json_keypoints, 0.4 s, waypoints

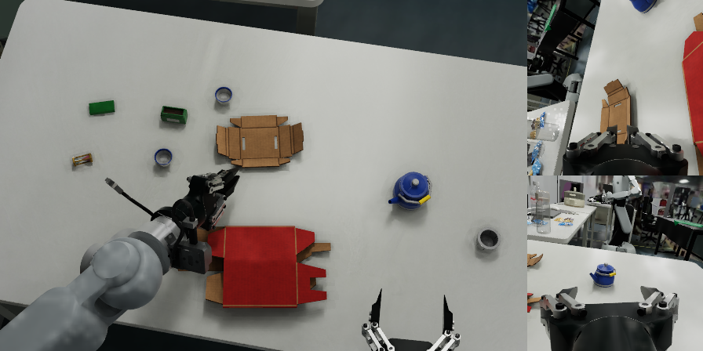R 383 -251 107, 96 -10 -26, -7 -99 13, 90. L 578 31 56, 73 -42 -54, -62 -8 -78, 14. Camera 104 -50 1204, 38 3 -92, 7 -100 0
{"right": {"points": [268.2, -238.7, 138.7, 387.1, -196.3, 100.0, 379.8, -304.9, 114.4]}, "left": {"points": [490.7, 81.5, 120.8, 567.3, 29.3, 42.9, 588.3, 31.8, 69.1]}}

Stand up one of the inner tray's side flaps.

{"left": {"points": [520.8, 59.3, 80.0, 596.7, 6.4, 1.9, 617.1, 8.3, 27.2]}}
